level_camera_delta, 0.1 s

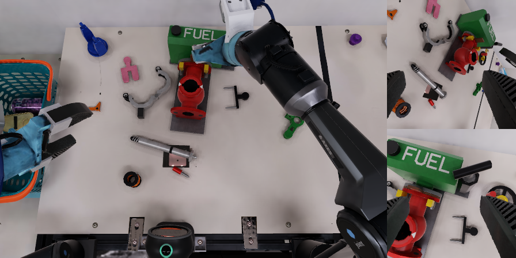R 68 530 345, -12 82 56, 98 1 19, 82. L -233 503 152, 48 64 61, 58 -75 33, 93. Camera 709, -1 96 28, 100 1 0

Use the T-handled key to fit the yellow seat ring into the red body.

R518491521505483500501 L500500500500500500501
